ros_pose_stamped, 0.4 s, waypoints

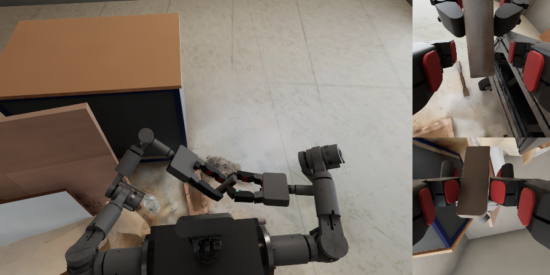R 333 -124 467, 18 97 -14, -89 22 40, 24. L 336 -93 441, -45 -78 -44, -87 29 39, 106. Camera -98 4 1619, 53 -3 -85, -7 -100 -1
right_pose: {position: {x: 0.3334, y: -0.1241, z: 0.4675}, orientation: {x: -0.352, y: 0.667, z: 0.515, w: 0.408}}
right_gripper: {position: 0.0240}
left_pose: {position: {x: 0.3362, y: -0.0935, z: 0.4411}, orientation: {x: 0.576, y: -0.623, z: 0.155, w: 0.506}}
left_gripper: {position: 0.1060}

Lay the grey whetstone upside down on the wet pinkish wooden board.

right_pose: {position: {x: 0.3334, y: -0.1241, z: 0.4674}, orientation: {x: -0.351, y: 0.667, z: 0.515, w: 0.407}}
right_gripper: {position: 0.0150}
left_pose: {position: {x: 0.3412, y: -0.0420, z: 0.4403}, orientation: {x: 0.634, y: -0.580, z: 0.134, w: 0.493}}
